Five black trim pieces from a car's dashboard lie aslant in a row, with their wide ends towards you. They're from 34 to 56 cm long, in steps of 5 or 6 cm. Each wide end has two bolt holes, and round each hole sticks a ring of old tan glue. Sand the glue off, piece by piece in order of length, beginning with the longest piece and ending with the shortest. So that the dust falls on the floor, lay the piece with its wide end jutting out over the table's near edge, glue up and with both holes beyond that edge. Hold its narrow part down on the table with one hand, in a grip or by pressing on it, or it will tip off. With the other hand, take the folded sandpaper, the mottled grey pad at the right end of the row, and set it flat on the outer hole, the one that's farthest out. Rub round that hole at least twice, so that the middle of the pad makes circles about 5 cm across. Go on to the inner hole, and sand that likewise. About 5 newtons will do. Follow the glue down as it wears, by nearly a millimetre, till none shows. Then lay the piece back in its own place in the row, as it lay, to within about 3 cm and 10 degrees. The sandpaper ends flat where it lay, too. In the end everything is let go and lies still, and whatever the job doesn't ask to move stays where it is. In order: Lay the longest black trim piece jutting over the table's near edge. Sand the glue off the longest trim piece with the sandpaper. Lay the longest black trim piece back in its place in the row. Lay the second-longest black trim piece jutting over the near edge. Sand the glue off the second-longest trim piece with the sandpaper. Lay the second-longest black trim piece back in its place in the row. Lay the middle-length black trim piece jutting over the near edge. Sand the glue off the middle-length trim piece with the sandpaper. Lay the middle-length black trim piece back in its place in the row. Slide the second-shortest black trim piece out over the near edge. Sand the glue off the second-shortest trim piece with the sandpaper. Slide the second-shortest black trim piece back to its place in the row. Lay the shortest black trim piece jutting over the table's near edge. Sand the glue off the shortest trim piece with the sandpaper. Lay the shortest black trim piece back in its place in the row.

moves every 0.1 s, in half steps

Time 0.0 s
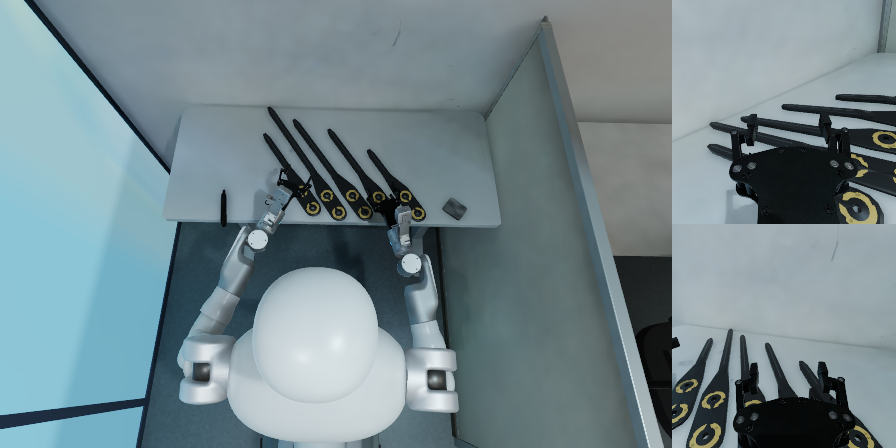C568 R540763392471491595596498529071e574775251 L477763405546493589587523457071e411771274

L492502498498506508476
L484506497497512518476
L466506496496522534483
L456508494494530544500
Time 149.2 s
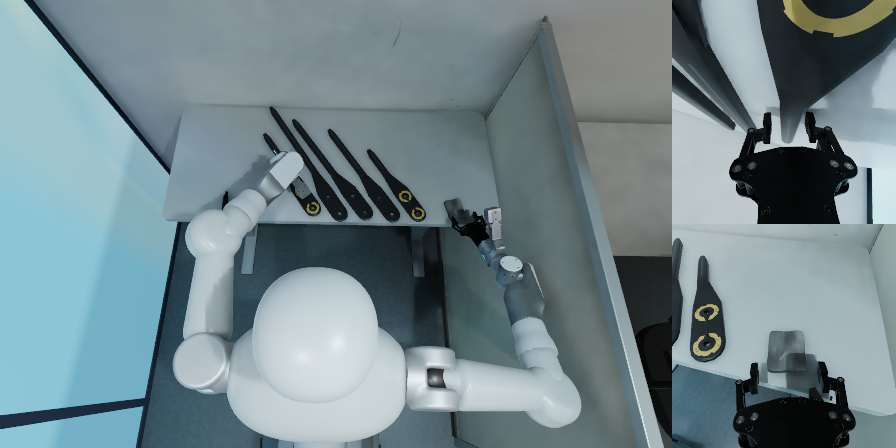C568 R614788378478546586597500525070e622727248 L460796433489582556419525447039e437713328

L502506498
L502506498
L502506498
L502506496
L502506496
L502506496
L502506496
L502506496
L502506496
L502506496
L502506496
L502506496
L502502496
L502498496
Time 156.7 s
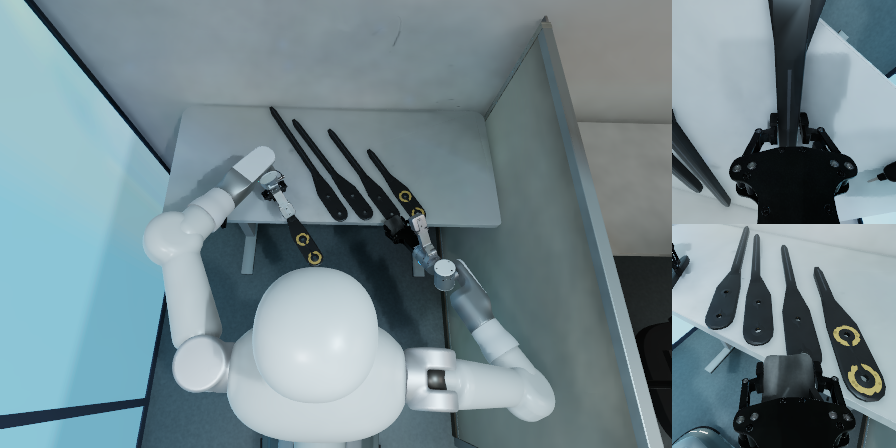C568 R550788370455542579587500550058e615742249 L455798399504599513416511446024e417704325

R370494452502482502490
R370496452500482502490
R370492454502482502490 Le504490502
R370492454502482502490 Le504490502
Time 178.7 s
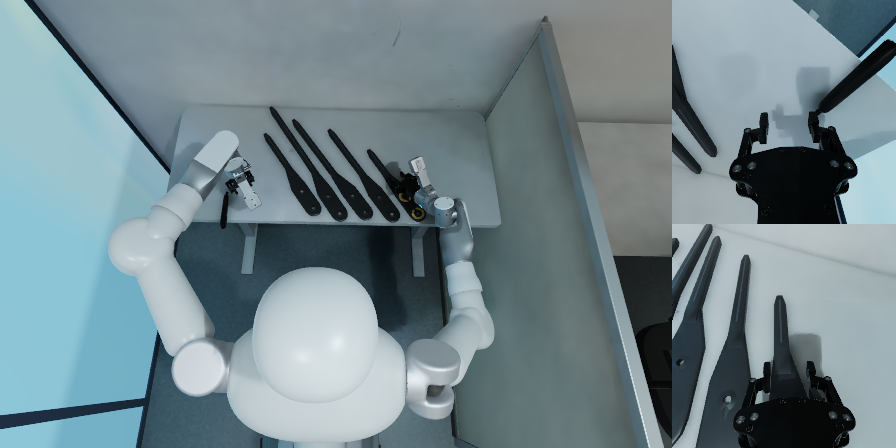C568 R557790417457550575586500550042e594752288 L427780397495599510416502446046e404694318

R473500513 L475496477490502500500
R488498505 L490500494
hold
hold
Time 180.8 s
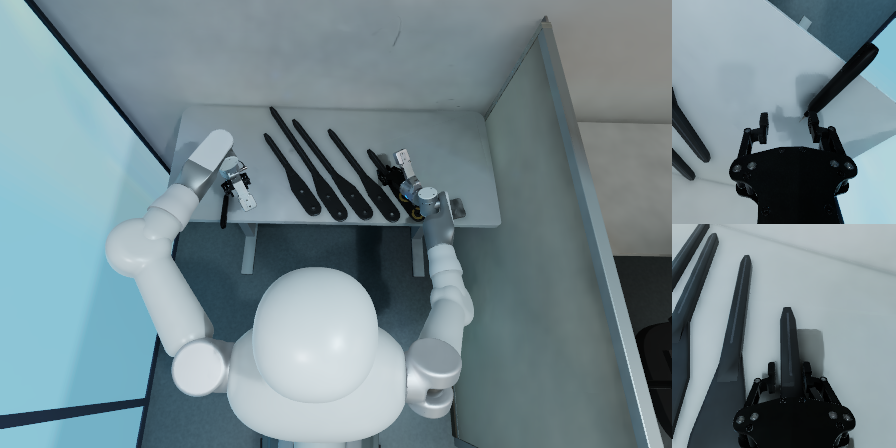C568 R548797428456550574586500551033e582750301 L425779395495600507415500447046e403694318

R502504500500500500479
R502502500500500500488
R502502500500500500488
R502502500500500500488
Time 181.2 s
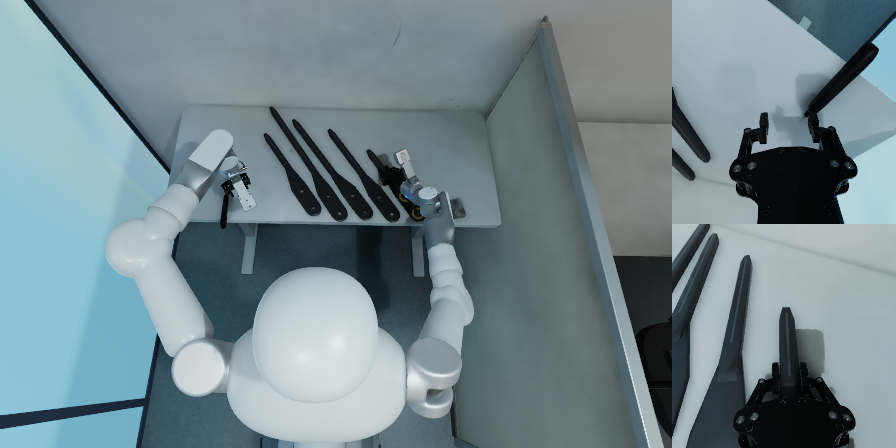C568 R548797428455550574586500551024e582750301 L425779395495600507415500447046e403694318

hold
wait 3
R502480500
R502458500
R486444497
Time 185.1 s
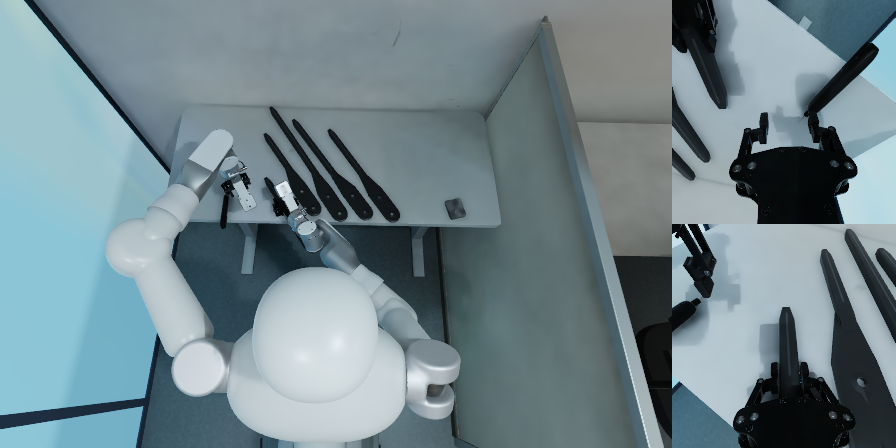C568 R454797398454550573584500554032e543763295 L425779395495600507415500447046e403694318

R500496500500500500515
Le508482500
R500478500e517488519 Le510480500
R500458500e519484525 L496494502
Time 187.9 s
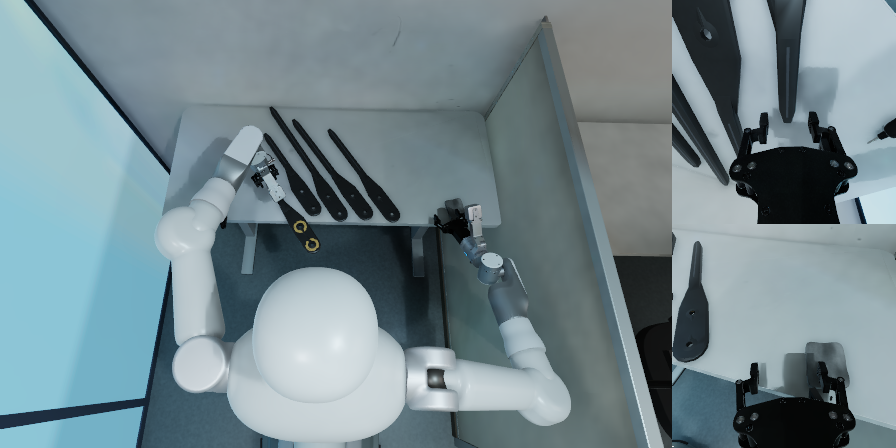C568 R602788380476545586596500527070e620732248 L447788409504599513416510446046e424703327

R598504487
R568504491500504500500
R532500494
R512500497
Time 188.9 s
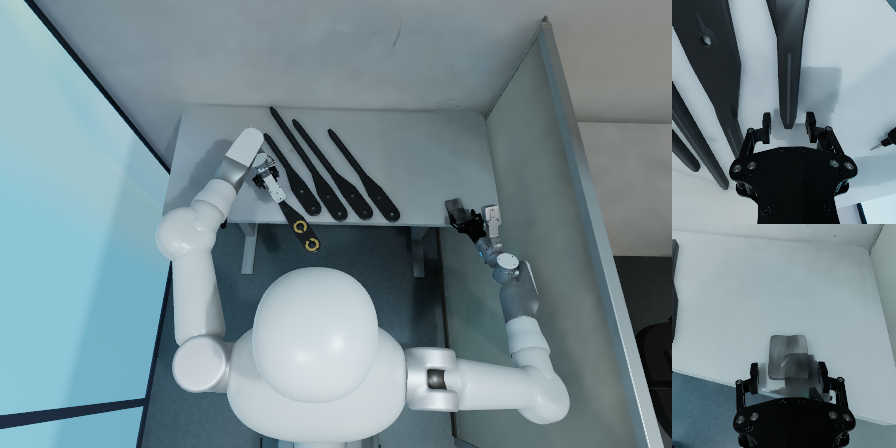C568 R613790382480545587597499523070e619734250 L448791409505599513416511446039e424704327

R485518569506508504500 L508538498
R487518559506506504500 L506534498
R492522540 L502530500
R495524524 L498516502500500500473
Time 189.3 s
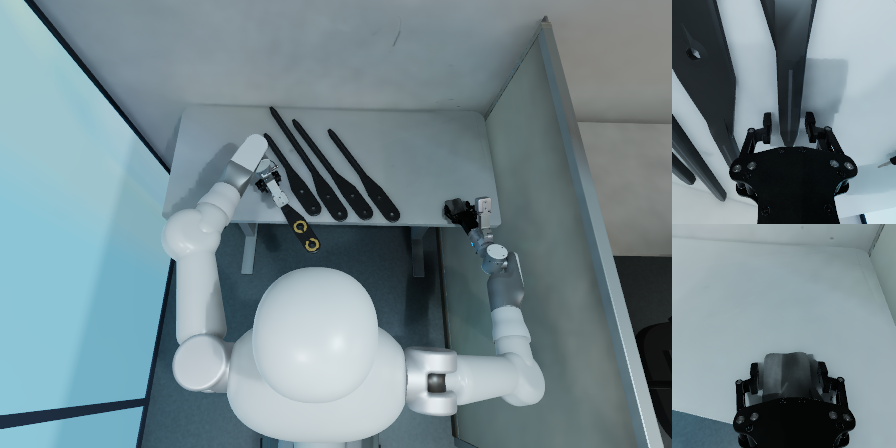C568 R611795392482543589598500520070e614743257 L449798408504599512416510446034e425708327

R493526518 L500508502500500500473
R496516510 L500502502502500500482
R496506504 L500500500502500500488
R496502500500500500470 L500500500500500500488
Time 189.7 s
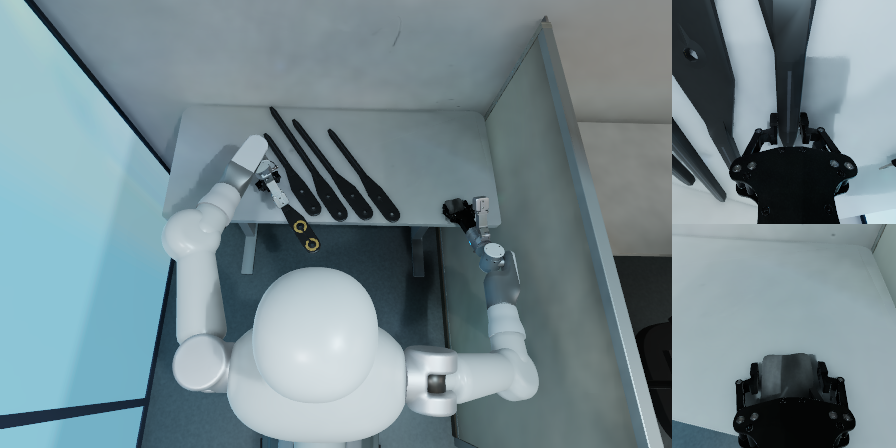C568 R611797394482542589598500520066e613745259 L449798408504599513416511446024e425708327

R496502500500500500470 L500500500500500500488
R498502500500500500479
R498502500500500500483
R498502500500500500483
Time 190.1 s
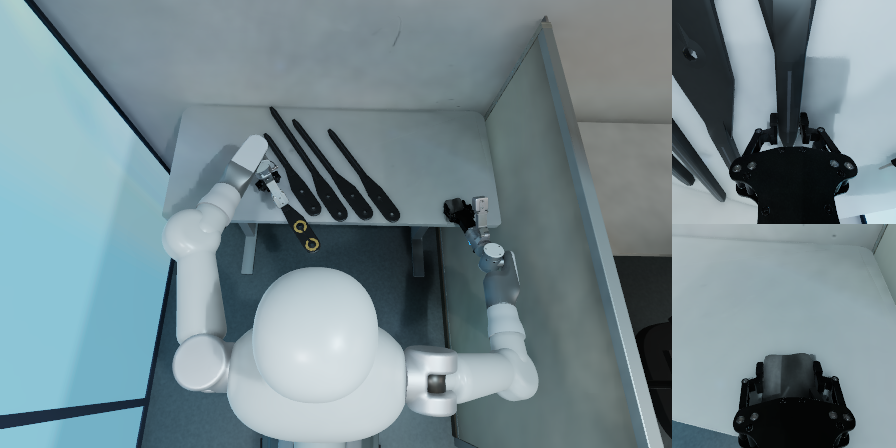C568 R611797394482542589598500520058e613745259 L449798408504599513416511446024e425708327

R500502500500500500483
hold
R500482500 L504496494
R500460500 L505492486
R490444496500498500490 L509492472
R478444491502496498490 L508492464
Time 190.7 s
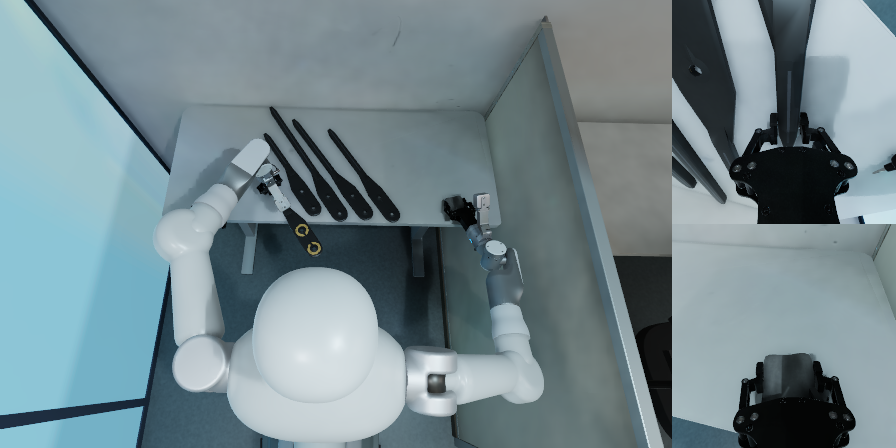C568 R608791393481543588598501521058e615743257 L451798404504599513416510446024e421705326

R439466477502490498490 L510494459
R410484464502486500490 L510494459500502500490
R384496453500482502490 L509498470
R375496450500482500490 L505502482
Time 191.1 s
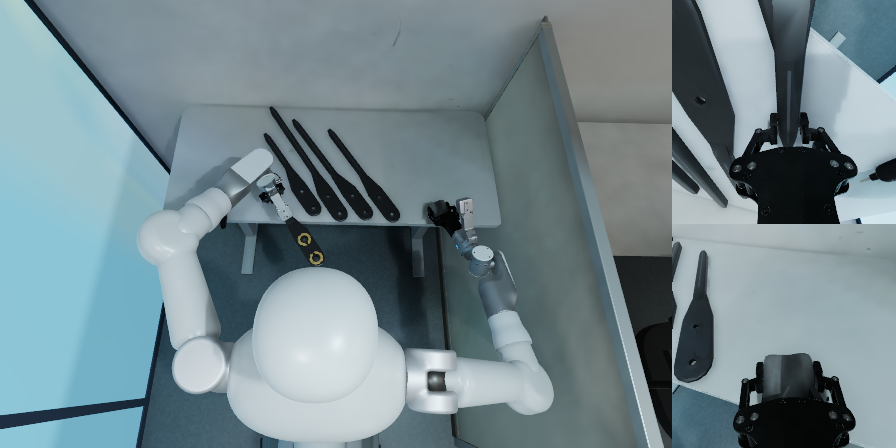C568 R590788386473542586595500530058e617740252 L453798396504599512416510447024e415701324

R371496450502482500490 L500502494
R371496450502480500490 L498502498
R371496448500480500490
R369496448500480502490
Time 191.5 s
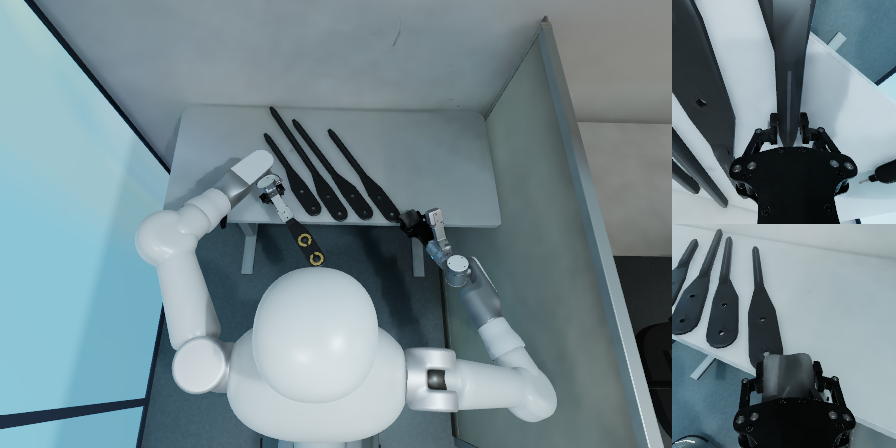C568 R564788376462542582591500542058e616740249 L453798396505599513416511447024e415700324

R367498448500480502490e484530491
R369498450500482502490e478536495
R370494452502482502490
R368494450502480502490
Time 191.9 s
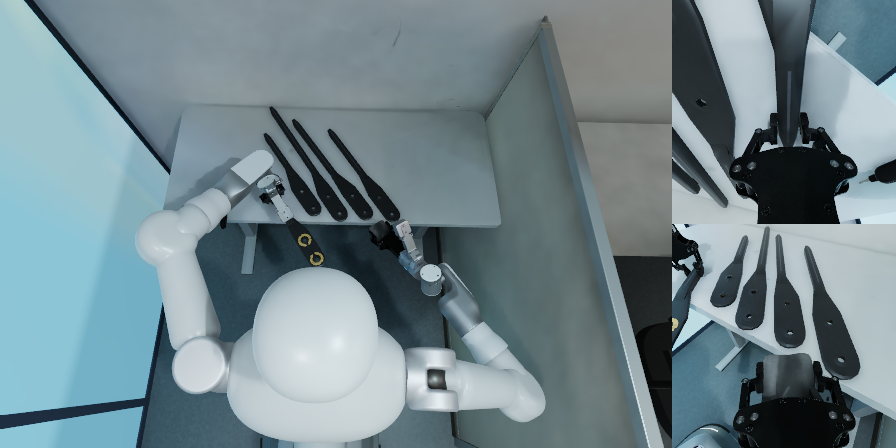C568 R537788365451542576584500554058e612747249 L453798396505599513416511447024e415700324

R370492452502480502490
R370492452502480502490
R370492452502482502490
R370492452500482502490
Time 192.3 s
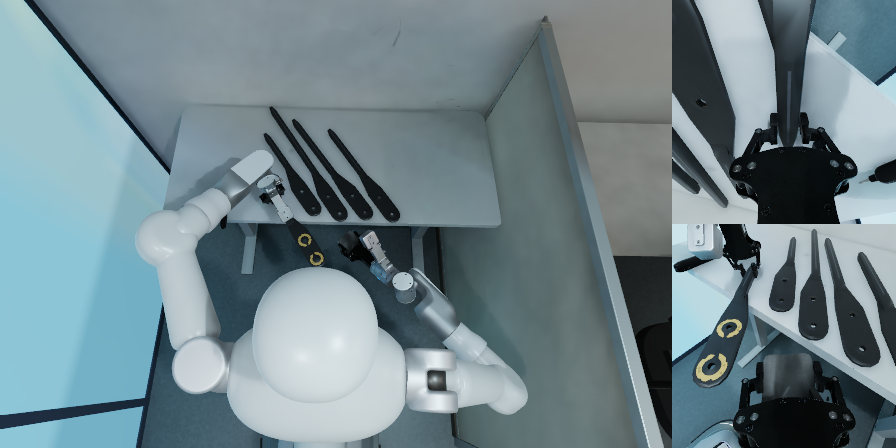C568 R511789355441542569576500565058e605756252 L453798396505599513416511447024e415700324

R370492452500480502490
R372490454502480502490
R396498461502486502490
R418504470502490502490e456532510
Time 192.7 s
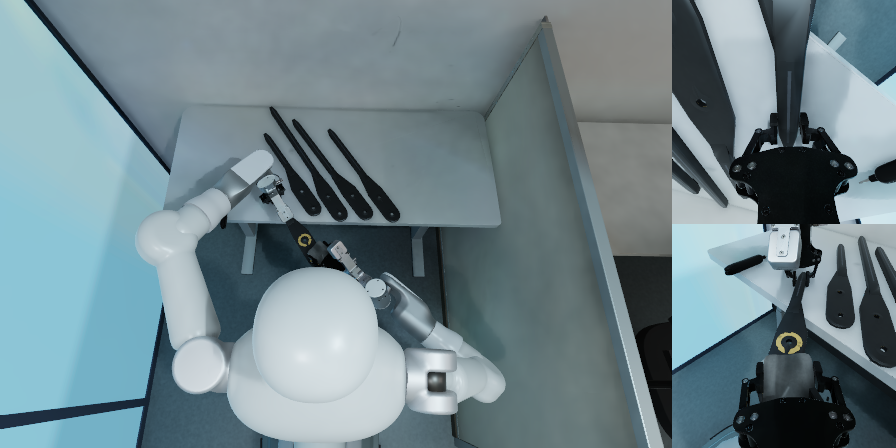C568 R490788347434541563569500573058e596763256 L453798396505599513416511447024e415700324

R459520486500494502490
R486528495
R502522500
R500508498
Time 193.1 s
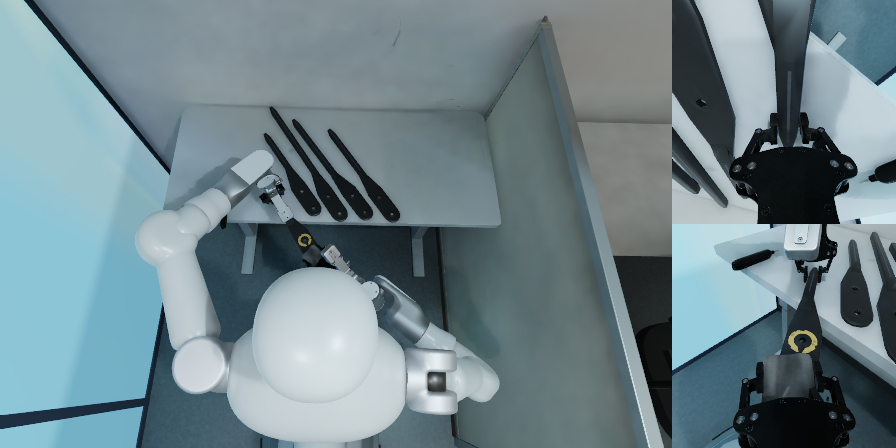C568 R485792345432541561567500574058e593766256 L453798396505599513416511447024e415700324

hold
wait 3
R504506502
R506512504
R506516504
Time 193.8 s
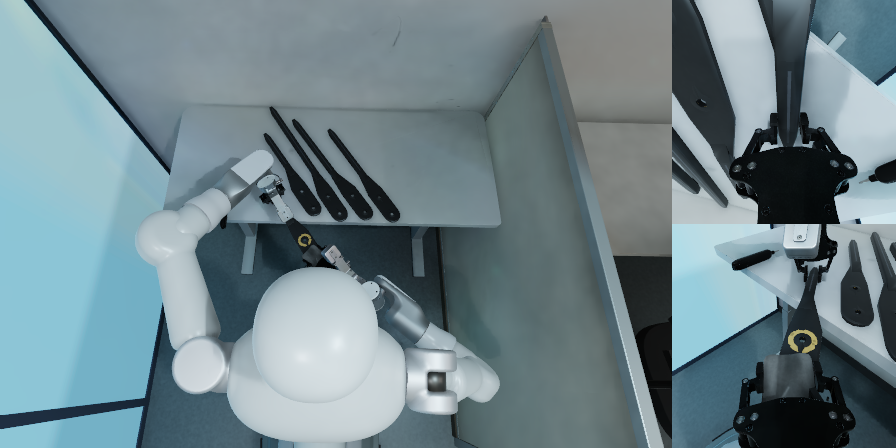C568 R485793345432540561567500575058e593766256 L453798396505599513416511447024e415700324

R504514502
R502512498
R500510498
R506508500
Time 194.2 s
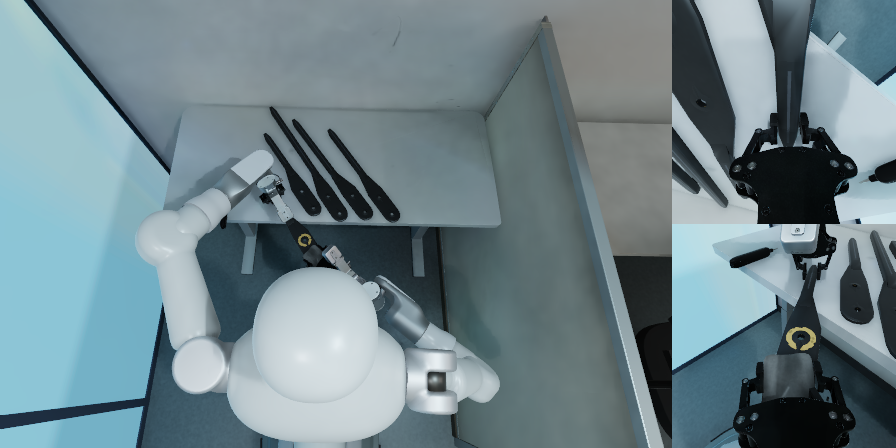C568 R485795345432540561567500575058e593766256 L453798396505599513416511447024e415700324

R510506502
R506506508
R499506514
R489506513
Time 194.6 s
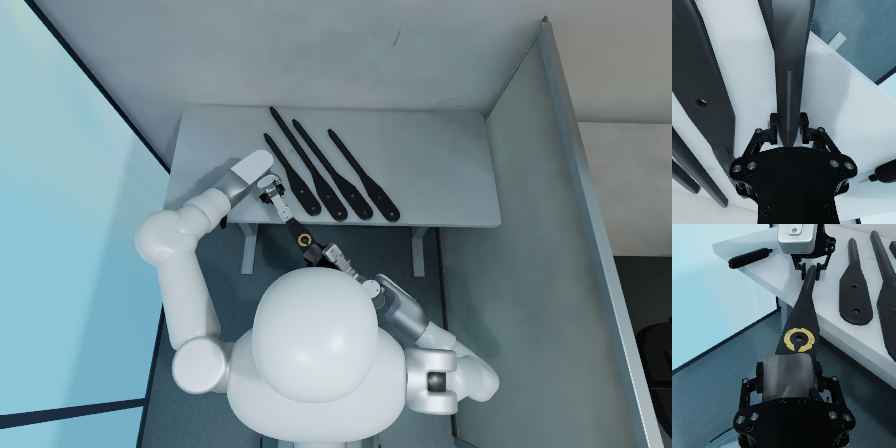C568 R485795347431540561566500575058e593766257 L453798396505599513416511447024e415700324

R480506505
R475506489
R477506477
R488506461
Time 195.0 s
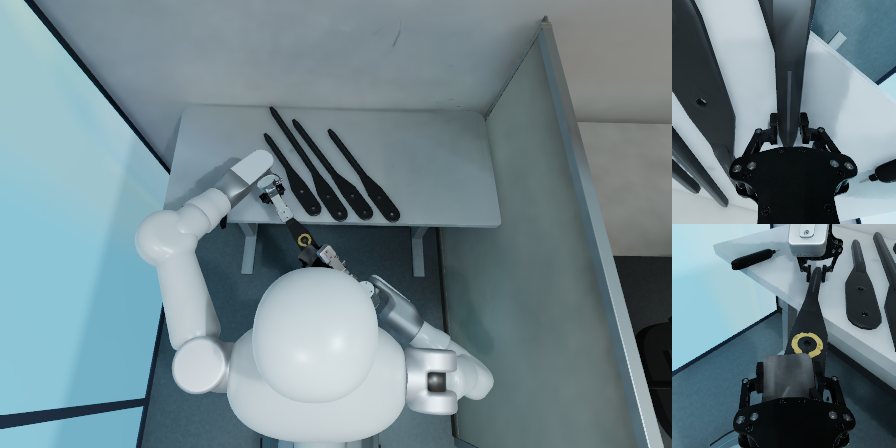C568 R481795345432540561567500574058e591767257 L453798396505599513416511447024e415700324

R500506452
R524506463
R541506474
R548506496
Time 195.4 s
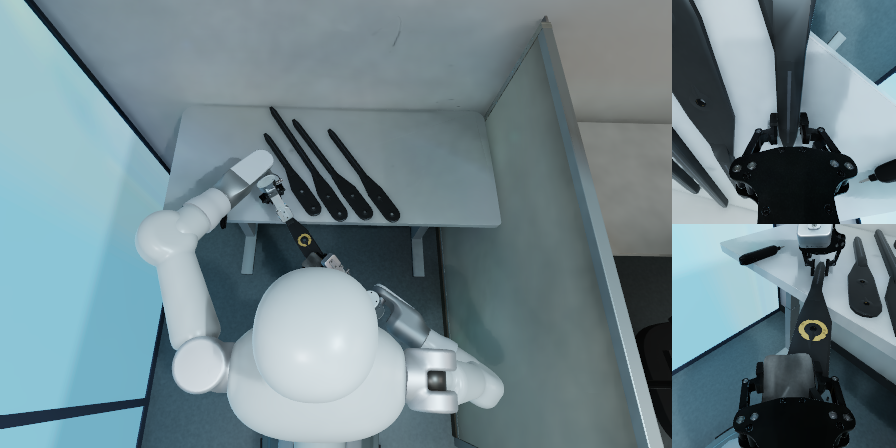C568 R486795339431540561566500575058e595765253 L453798396504599513416511447024e415700324

R547506512
R538504532
R528504543
R508504550
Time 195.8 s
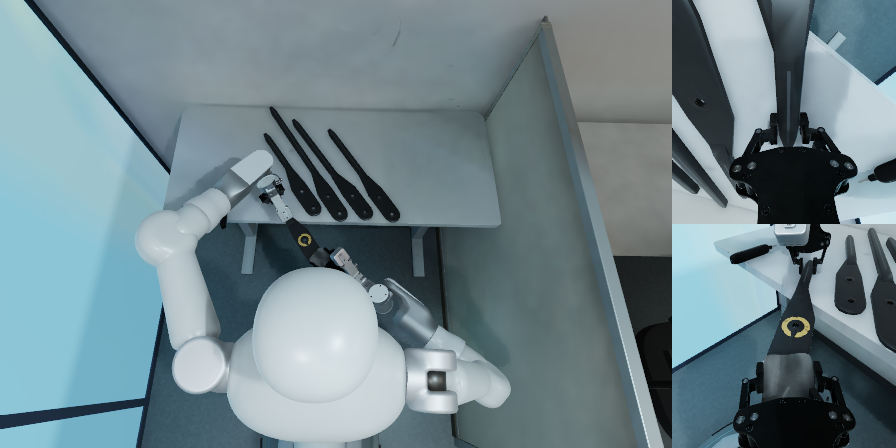C568 R491795344431540560566501575058e598763254 L453798396504599513416510447024e415700324

R492504550
R474504537
R463504524
R456506500
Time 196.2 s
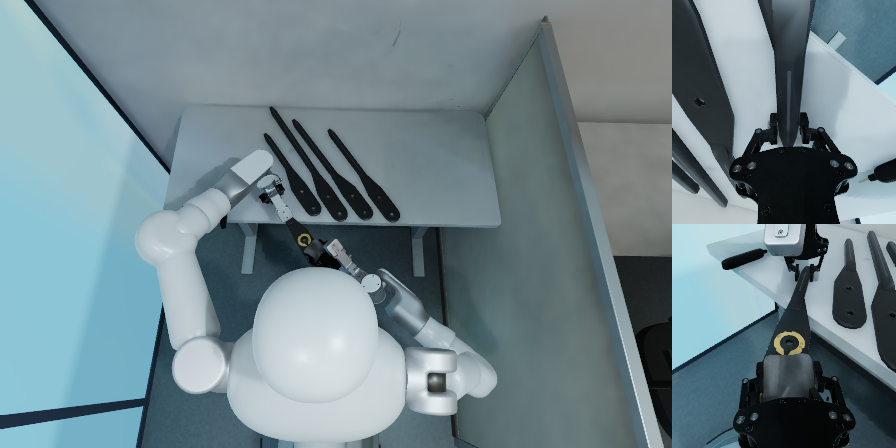C568 R485795351432540561567500575058e592766259 L453798396504599513416511447024e415700324

R457506486
R466506468
R478508455
R498508448
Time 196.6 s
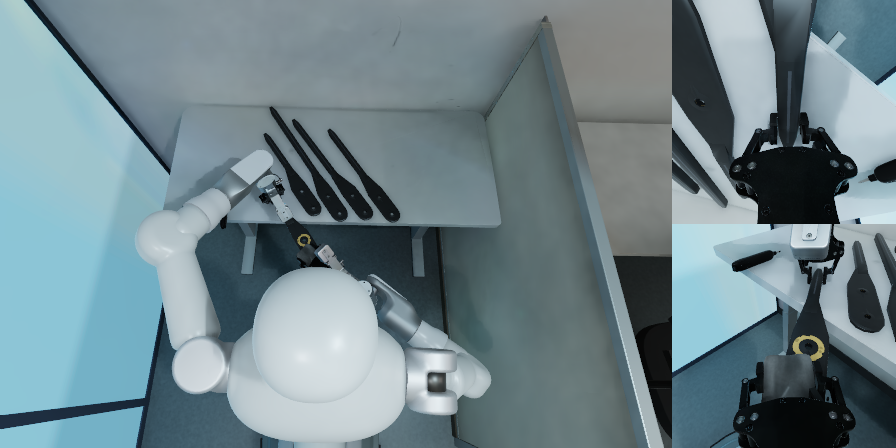C568 R480795345432539561567500574058e590768258 L453798396504599513416511447024e415700324

R512508447
R532508462
R543508474
R550508496
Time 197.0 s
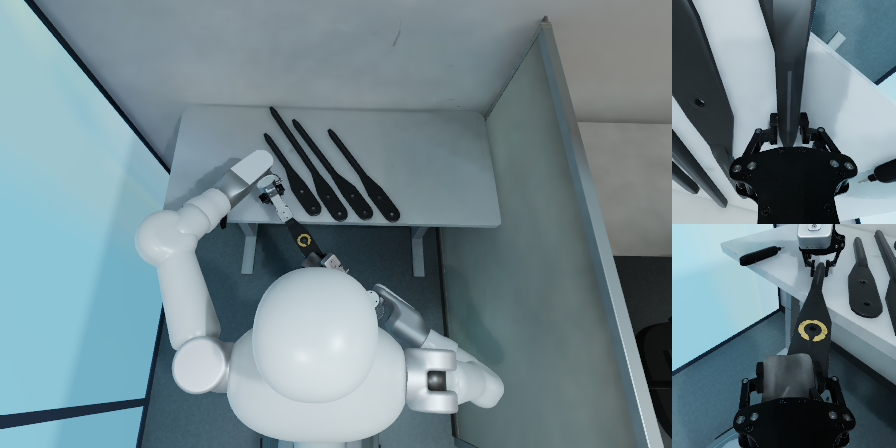C568 R485795339431539561566500575058e595765253 L453798396504599513416510447024e415700324

R549508512
R538506532
R528504543
R510504550
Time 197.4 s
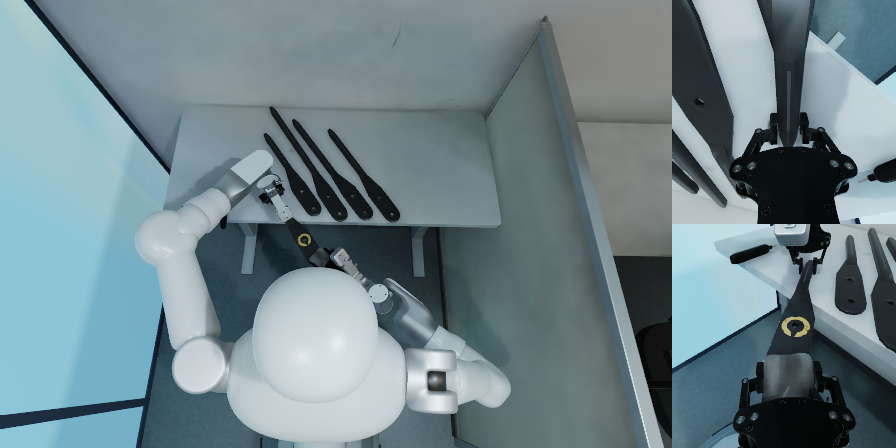C568 R491795344431540560566501575058e598763254 L453798396504599513416510447024e415700324

R494504550e471520525
R474504537e461526524
R463504526
R456506502
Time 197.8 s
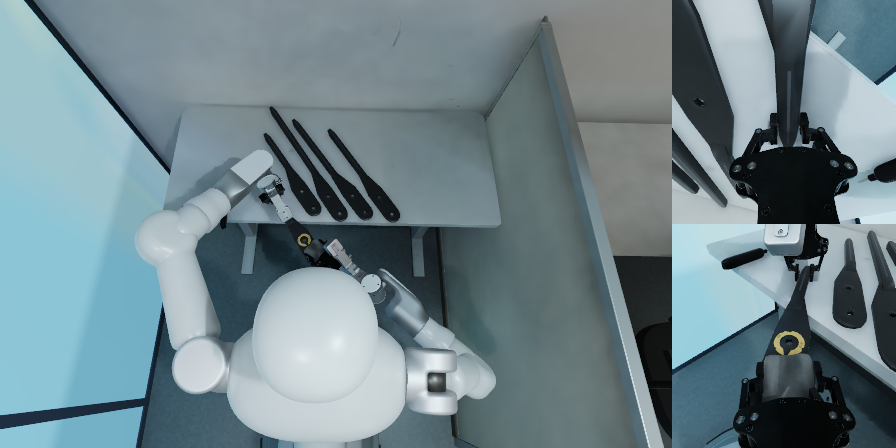C568 R485795351432540561567500575058e591767258 L453798396504599513416511447024e415700324

R457506486
R466506468
R478508455
R498508448
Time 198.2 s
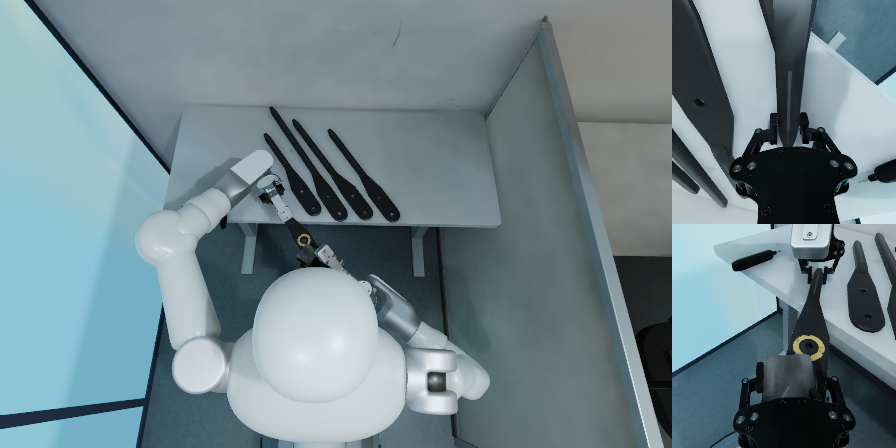C568 R480795345432540561567500574058e589768257 L453798396504599513416511447024e415700324

R512508447
R532508462
R543508474
R550506496
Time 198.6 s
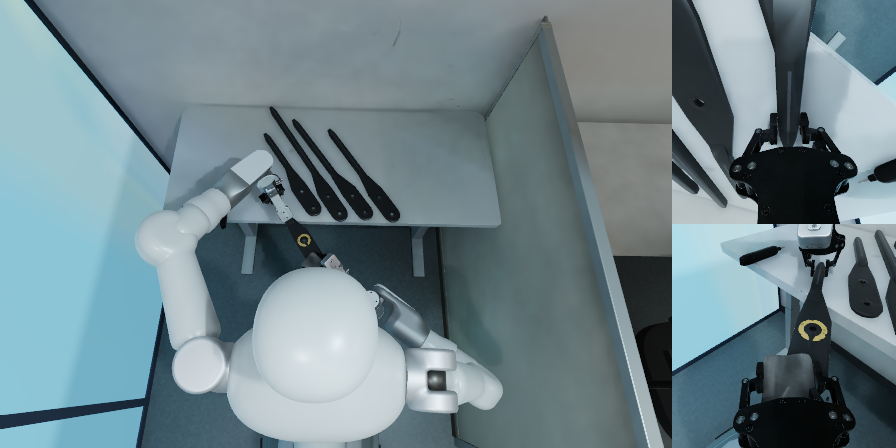C568 R485795339431539561566500575058e595765252 L453798396504599513416510447024e415700324

R549506512
R538506532
R528504543
R510504550
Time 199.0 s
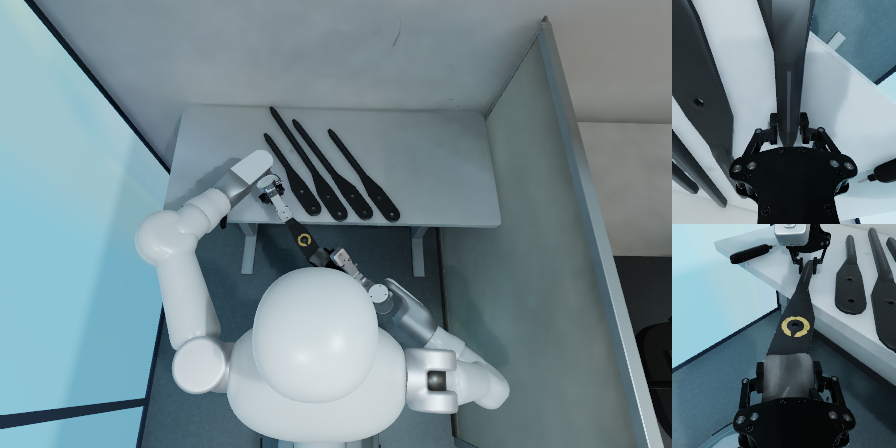C568 R491795343431540560566501575058e598763253 L453798396504599513416510447024e415700324

R492506550
R491506530
R498506510
R502506500
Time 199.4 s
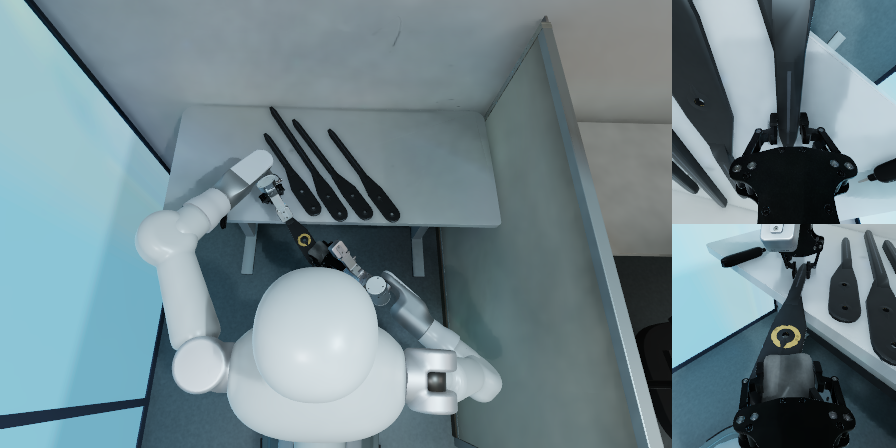C568 R490795349431540561567500575058e594765257 L453798396504599513416510447024e415700324

R502506500
R502506500
R502504500
R502504500
R502504500
R502504500
R502504500
R502504500
R502504500
R502504500
R494494506
R489486513
R460486534
R434486553
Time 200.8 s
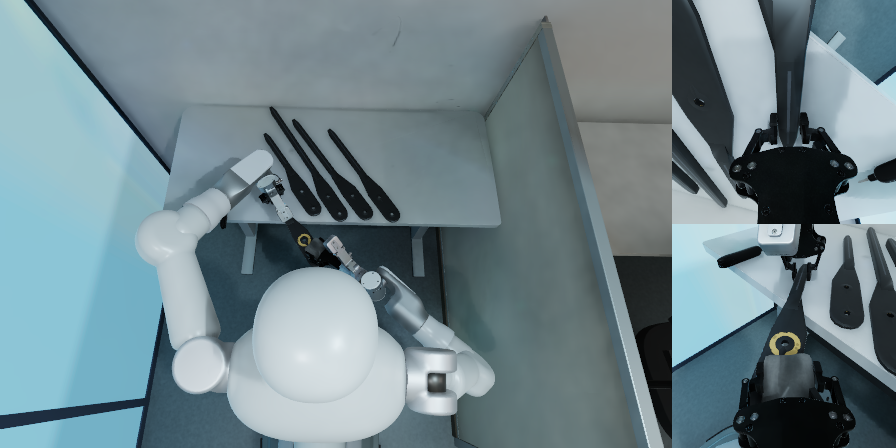C568 R485795354432542560567500575058e590767261 L453798396504599513416510447024e415700324

R431488555
R440490551
R463494530
R485498513
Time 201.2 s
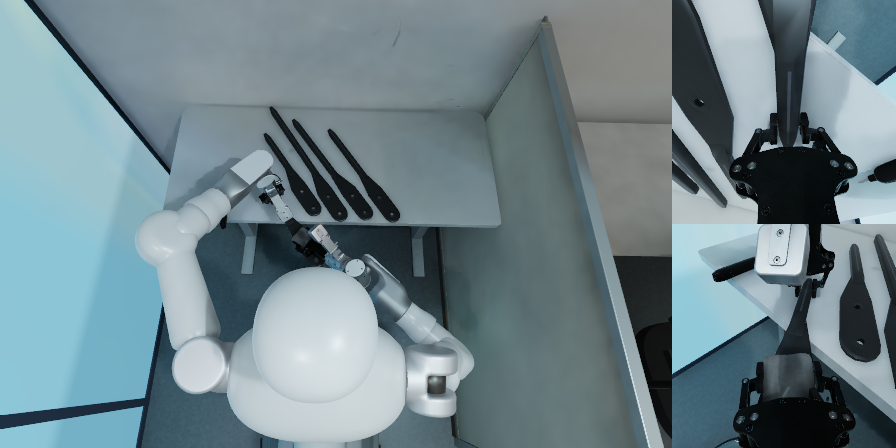C568 R475795361432541561567500575058e581770269 L453798396504599513416510447024e415700324

R496502502
R498506500
R502504504
R506504508
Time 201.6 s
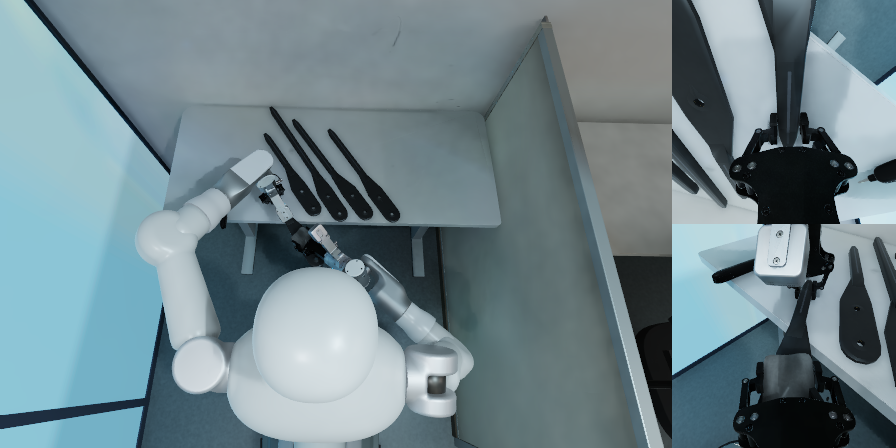C568 R475795362431540561566500575058e581770269 L453798396504599513416510447024e415700324

R512504503
R520504499
R519504487
R511504475
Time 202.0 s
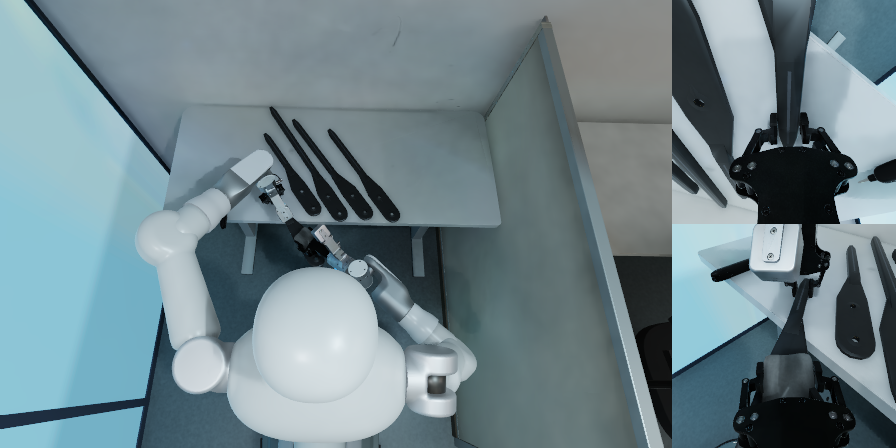C568 R477795361432540561567500574058e582770268 L453798396504599513416510447024e415700324

R495504470
R481502469
R463502476
R449502484
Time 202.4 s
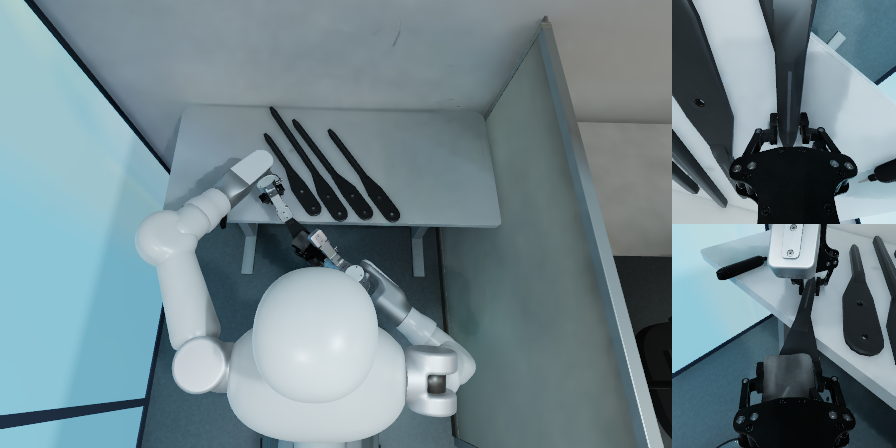C568 R474795358433540562567499574058e580771267 L453798396504599513416510447024e415700324

R456502510
R467502530
R490502541
R508502544
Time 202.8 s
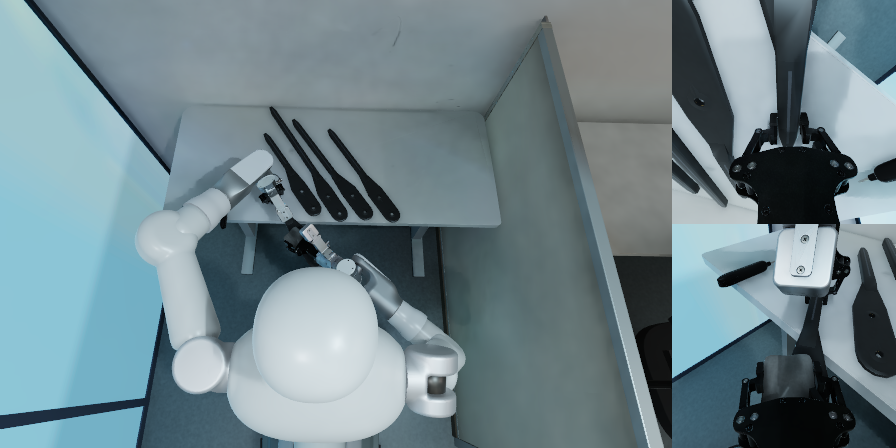C568 R469796363431540560566501575058e576771272 L453798396504599513416510447024e415700324

R530502539
R546504534
R555504513
R556504499
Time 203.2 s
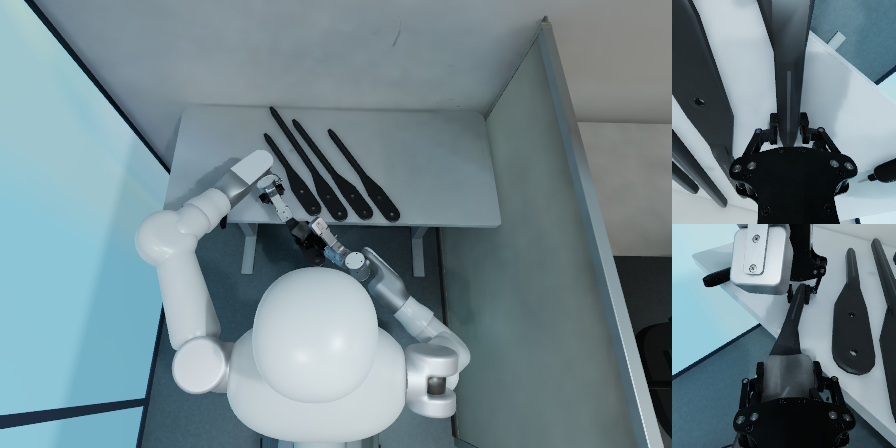C568 R476795367431540561566500575058e579770272 L453798396504599513416510447024e415700324

R543504474
R530504461
R508504452
R492504448
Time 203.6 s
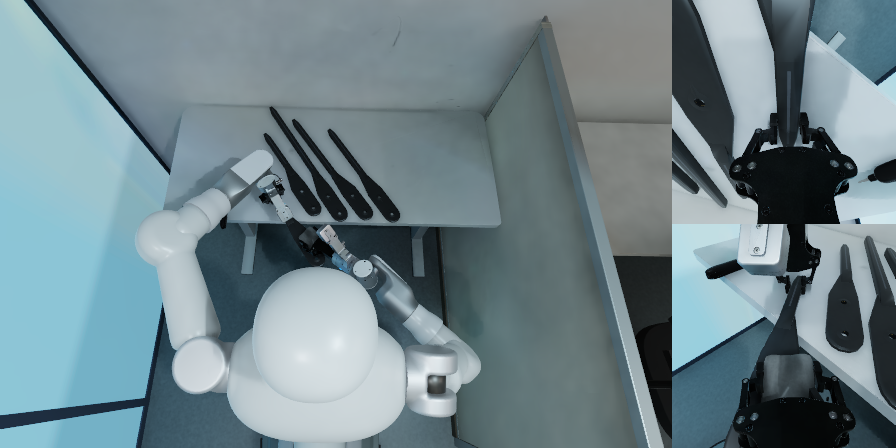C568 R481795361432540562567499574058e584769267 L453798396504599513416511447024e415700324

R470502455
R458502464
R447500480
R446500497
